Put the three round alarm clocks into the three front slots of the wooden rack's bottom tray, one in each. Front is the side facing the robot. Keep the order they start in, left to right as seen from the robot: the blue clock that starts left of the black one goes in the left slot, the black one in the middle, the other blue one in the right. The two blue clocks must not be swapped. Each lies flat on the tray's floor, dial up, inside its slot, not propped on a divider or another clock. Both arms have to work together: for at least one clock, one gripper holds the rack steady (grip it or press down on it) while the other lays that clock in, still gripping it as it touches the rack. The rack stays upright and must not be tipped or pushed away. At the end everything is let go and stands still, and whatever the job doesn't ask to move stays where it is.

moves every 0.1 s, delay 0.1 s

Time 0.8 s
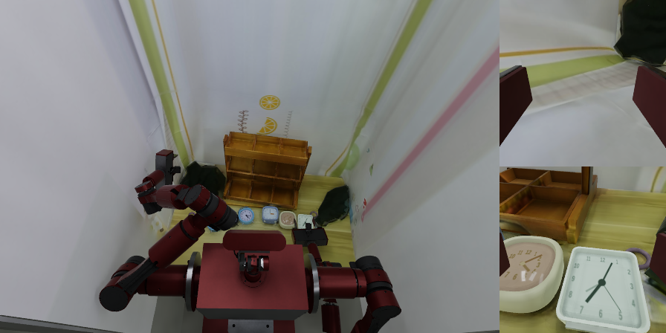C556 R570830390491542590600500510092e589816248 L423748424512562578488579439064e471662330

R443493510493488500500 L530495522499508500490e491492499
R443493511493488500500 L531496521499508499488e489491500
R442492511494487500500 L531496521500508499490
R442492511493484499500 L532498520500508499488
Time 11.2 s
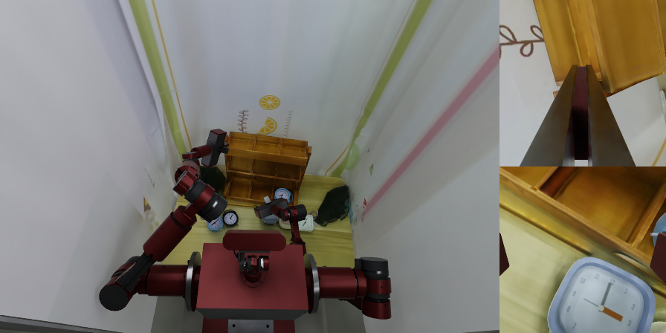C556 R518832410468579552585499553092e570819316 L476752453540560569469580448000e462662340

R450500483500464500500
R451500483499464500500
R451499484500464500500
R451499484500464501500
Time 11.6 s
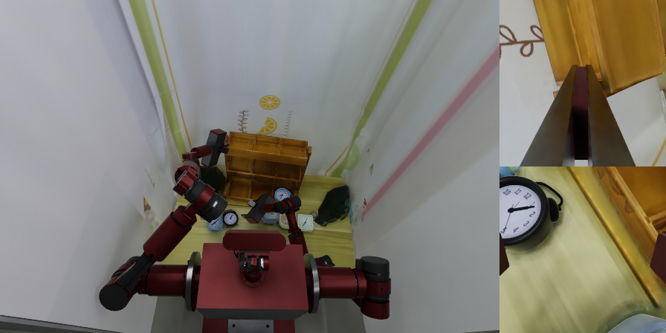C556 R497832403446579528544499590092e572816328 L476752453540560569469580448000e462662340

R454499484499466501500
R457499485499469500500
R466505489500476500500
R476512492500483500500
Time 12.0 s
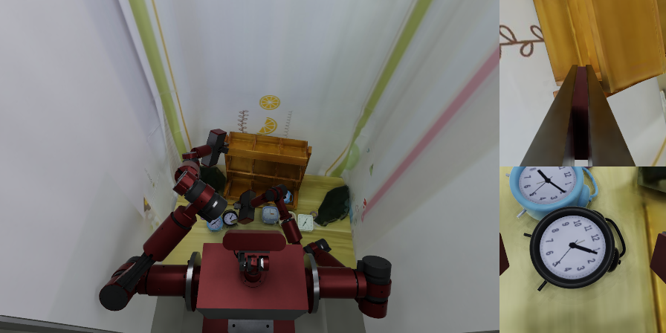C556 R480833398439579501500499600092e569809340 L476752453540560569469580448000e462662340

R488517495500491500500
R495517498
R498510500
R500503500
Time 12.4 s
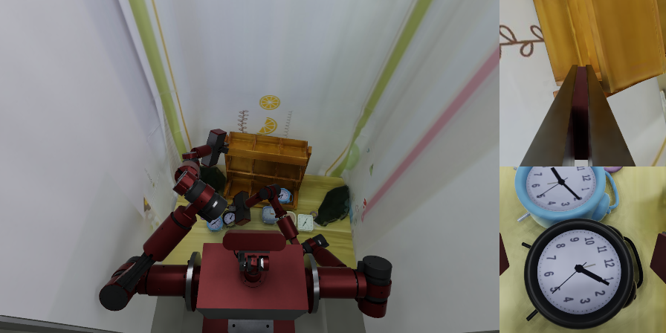C556 R476839396439579495492500600092e567807342 L476752453540560569469580448000e462662340

hold
hold
R500502500
R499504500
R499508500
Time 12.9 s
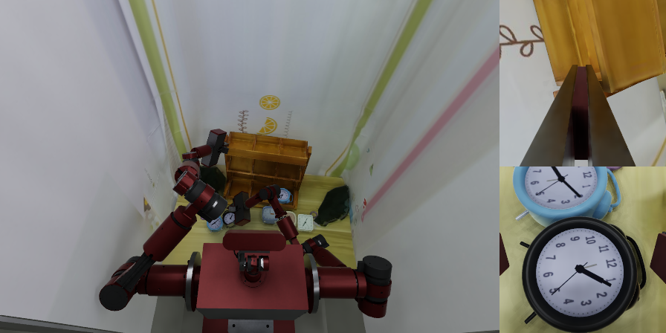C556 R476840396439579496492499600092e567808342 L476752453540560569469580448000e462662340

R500512500
R500512500
R500511500
R500507500
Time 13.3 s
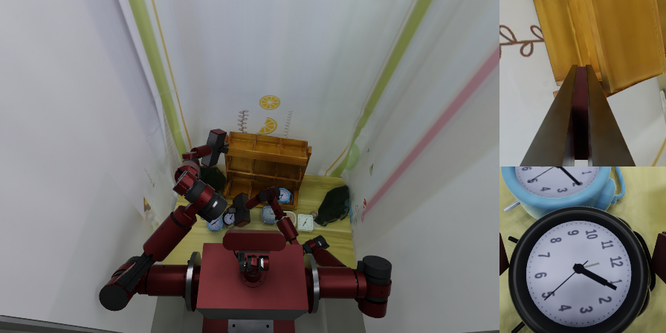C556 R476844396439579496492499600092e567808341 L476752453540560569469580448000e462662340

R501504500
R500501500500500500460
R500501500500500500460
R500500500500500500460
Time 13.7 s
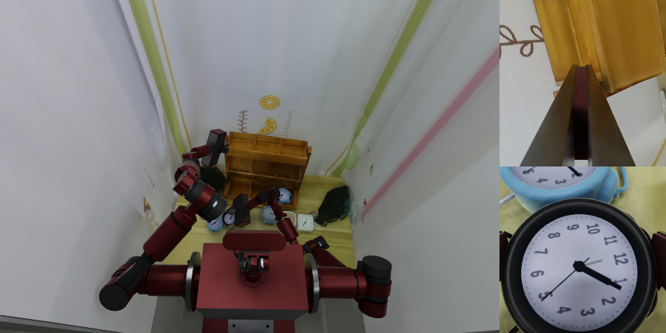C556 R476845396439579496492499600086e567808341 L476752453540560569469580448000e462662340

R500500500500500500460
R500500500500500500460
hold
R500490500
R500479500
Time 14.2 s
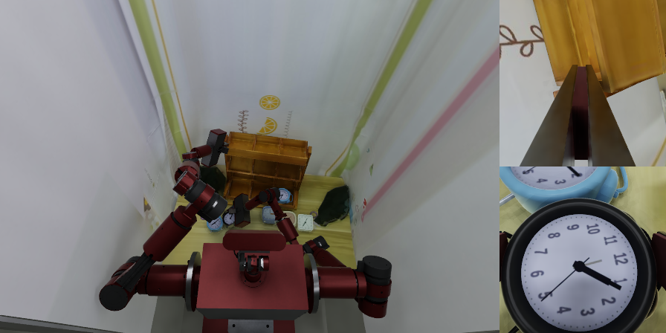C556 R476845396439579495492500600086e567808341 L476752453540560569469580448000e462662340

R501467501500501500490
R501458502500502500490
R509469508500514500490
R518483514501526500490
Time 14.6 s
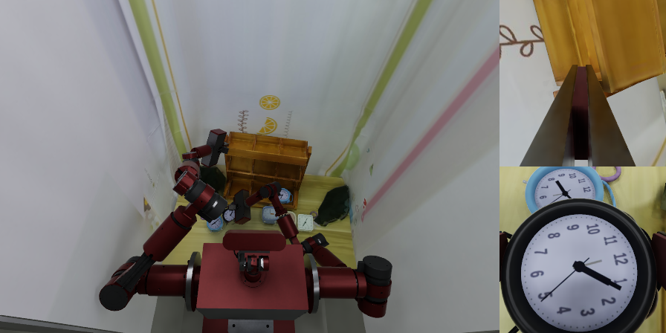C556 R477829398439579501502500600086e566808341 L476752453540560569469580448000e462662340

R524494516501531500490
R526499518500534500490
R527501519500535500490
R526500518501534500490
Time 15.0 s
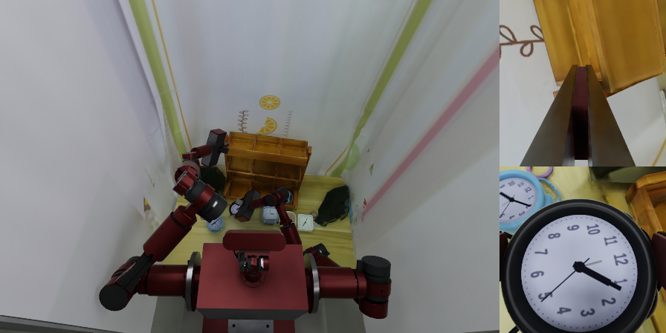C556 R489829406448580531550500586086e566813331 L476752453540560569469580448000e462662340

R526499518501534500490
R526499518500535500490
R526499518500534500490
R526499517501534500490
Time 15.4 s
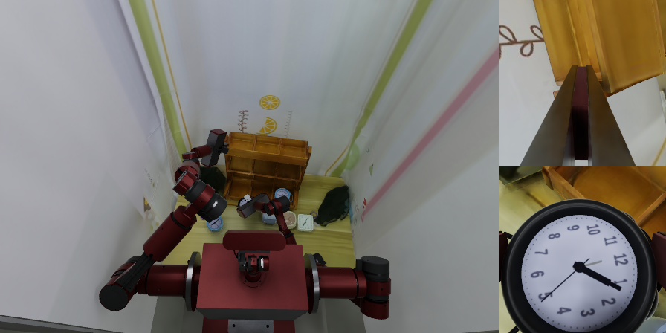C556 R501829414471579553587499549086e560813323 L476752453540560569469580448000e462662340

R526500519500534500490
R526500521500534500490
R526500527500534499490
R526500533500533499490
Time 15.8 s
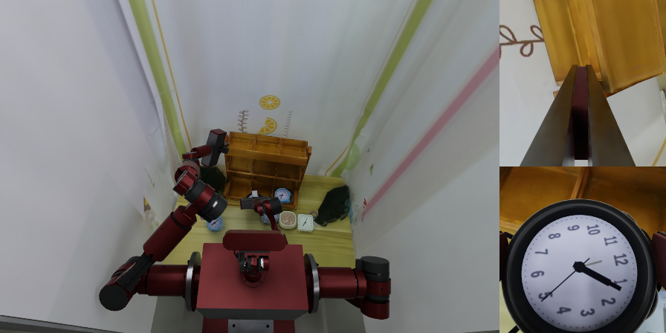C556 R511830421498579561600499505086e553809321 L476752453540560569469580448000e462662340

R522501538501526499490
R517502541501519499490
R511504531500511500490
R507506519500506500490
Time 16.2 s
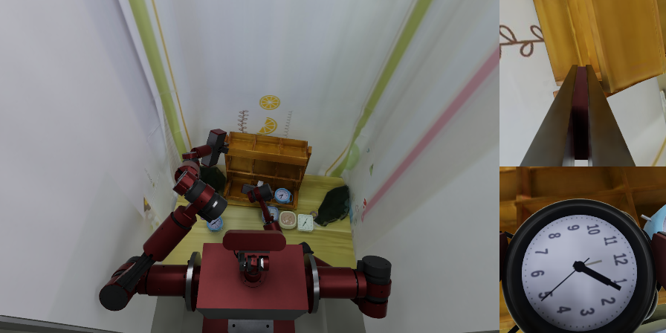C556 R521831438520579558595499468086e547800333 L476752453540560569469580448000e462662340

R503505508501503500490
R501501502
hold
hold
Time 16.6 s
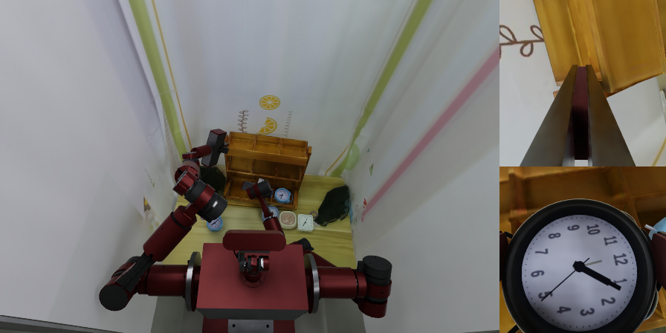C556 R521832440522579558594499466086e547799336 L476752453540560569469580448000e462662340

hold
R500506501
R500512501 L500501500
R500516501
R500519500
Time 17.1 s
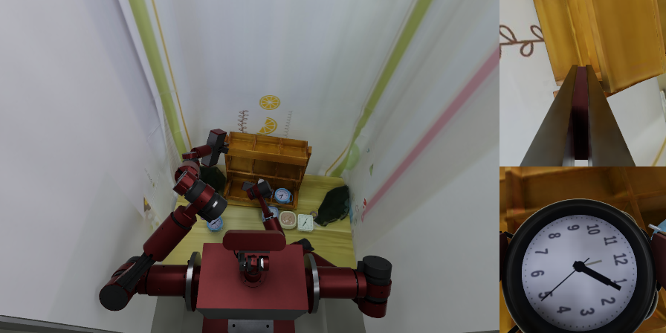C556 R521836440522578558594499466086e548799335 L476752453540560569469580448000e462662340

R500517500
R500514500
R500510500
R500507500
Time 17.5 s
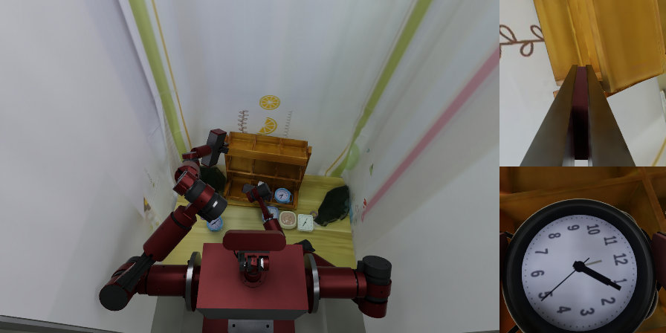C556 R521842441522578558594499466086e549801335 L476752453540560569469580448000e462662340

R500505500
R500504500
R500503500
hold
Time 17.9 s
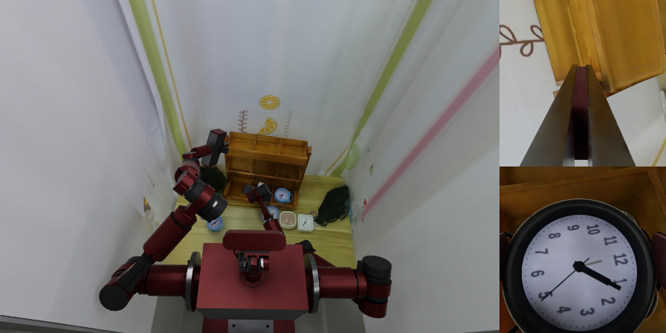C556 R521843441522578558594499466086e549801335 L476752453540560569469580448000e462662340

hold
hold
R500500500499499500514
R500500499499499500507
R500499500500500500505
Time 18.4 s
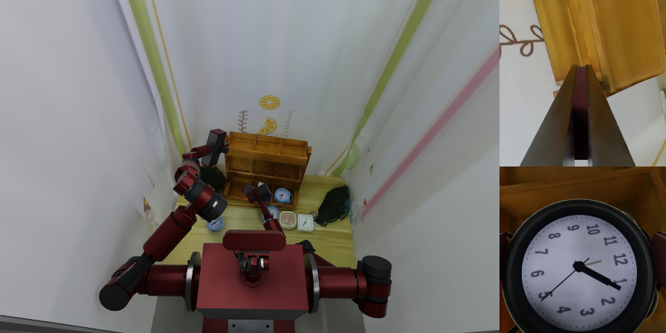C556 R521843441521578558594499467092e550801335 L476752453540560569469580448000e462662340

hold
R500489500
R500479500
R498475493500497500500
